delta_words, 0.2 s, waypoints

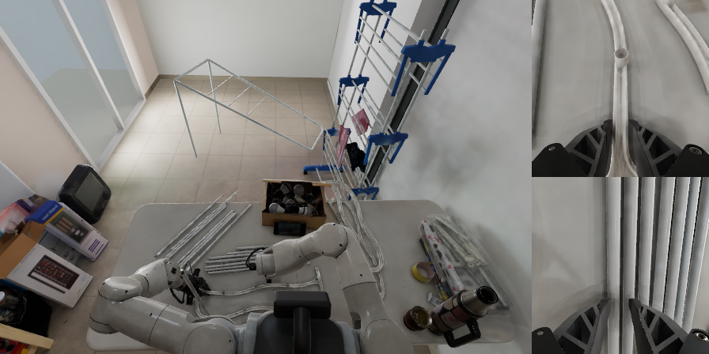R 20 1171 497, -3 94 35, -10 -35 93, 20. L -254 1183 382, 53 85 -3, -6 0 -100, 14. Camera 1196, 1 74 68, 100 -1 0

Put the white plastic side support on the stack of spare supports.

R right 0 tipaway 0 open 6 L right 0 tipaway 0 close 14
